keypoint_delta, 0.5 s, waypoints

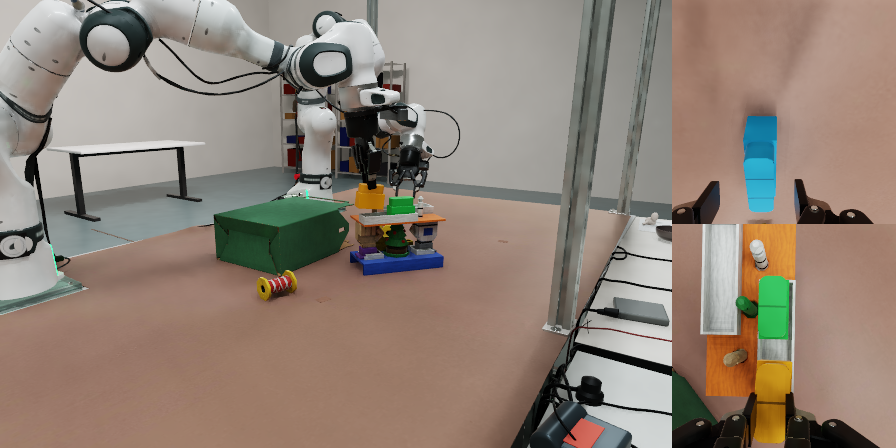R 79 174 1112, 14 99 6, 28 2 -96, 24. L 251 308 1690, -15 87 -48, 95 0 -31, 60. Camera 397, 0 24 97, 100 0 0

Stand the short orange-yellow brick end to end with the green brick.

R504514503508501473494499519 L498500500500500500499499500
